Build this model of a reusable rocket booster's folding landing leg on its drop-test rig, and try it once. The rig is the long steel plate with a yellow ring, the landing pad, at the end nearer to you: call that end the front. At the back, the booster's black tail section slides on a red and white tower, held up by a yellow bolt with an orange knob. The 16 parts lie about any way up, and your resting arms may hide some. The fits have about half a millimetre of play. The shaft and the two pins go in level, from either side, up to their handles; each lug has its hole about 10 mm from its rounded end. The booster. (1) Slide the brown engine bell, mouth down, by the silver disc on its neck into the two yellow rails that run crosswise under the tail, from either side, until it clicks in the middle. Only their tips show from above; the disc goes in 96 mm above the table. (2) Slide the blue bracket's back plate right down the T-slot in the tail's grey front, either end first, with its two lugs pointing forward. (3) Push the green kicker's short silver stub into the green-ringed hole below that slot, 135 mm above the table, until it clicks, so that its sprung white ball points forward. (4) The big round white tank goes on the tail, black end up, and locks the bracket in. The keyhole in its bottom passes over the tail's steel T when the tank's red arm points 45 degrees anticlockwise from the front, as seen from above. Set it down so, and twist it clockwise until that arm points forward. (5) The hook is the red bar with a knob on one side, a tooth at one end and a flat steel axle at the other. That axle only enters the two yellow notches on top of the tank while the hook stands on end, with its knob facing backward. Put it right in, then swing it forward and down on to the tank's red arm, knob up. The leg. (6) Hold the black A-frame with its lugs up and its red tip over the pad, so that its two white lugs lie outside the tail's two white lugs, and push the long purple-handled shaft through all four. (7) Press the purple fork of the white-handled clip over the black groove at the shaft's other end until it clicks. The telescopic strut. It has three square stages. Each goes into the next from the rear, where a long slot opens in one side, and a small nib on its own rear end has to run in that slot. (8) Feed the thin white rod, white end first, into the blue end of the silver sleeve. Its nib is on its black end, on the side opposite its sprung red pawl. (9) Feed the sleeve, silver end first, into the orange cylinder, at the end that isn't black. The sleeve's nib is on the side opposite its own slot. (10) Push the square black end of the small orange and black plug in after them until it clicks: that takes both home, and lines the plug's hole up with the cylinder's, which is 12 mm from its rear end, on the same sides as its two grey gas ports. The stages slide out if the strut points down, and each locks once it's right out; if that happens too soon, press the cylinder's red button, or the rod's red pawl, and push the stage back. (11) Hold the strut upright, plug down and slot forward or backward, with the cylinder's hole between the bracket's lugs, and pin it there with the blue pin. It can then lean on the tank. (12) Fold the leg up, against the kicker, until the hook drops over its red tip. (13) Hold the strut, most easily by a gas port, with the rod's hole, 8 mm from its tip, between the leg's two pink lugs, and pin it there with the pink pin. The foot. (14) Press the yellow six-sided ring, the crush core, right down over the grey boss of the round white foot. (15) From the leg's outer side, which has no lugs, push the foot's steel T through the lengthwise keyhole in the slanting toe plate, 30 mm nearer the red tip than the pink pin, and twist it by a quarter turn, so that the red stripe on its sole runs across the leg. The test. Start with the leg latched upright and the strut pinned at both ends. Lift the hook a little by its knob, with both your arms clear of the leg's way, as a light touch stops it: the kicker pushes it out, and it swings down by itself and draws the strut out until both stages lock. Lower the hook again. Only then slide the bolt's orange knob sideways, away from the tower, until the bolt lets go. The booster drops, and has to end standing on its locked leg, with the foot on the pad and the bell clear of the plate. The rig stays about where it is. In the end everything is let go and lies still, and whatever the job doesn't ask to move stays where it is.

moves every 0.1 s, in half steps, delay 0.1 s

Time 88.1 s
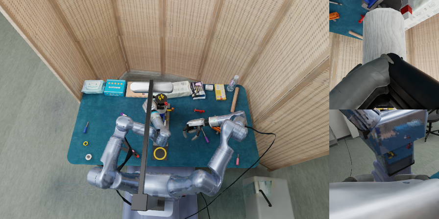C562 R536762340462535414414520547033e577688322 L493748393565551555435500576071e449705338

L502514500502496500490
L502512502502496498490
L500510500e511488496
Le508484497
